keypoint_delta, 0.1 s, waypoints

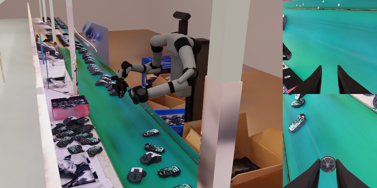R -137 698 1879, 10 55 -83, -93 34 12, 24. L -28 672 1716, 2 71 70, 48 61 -63, 23. Camera 842, 0 34 94, 100 0 0

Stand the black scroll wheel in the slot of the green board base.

R510503489504496500516492495 L499499501498496504503501498
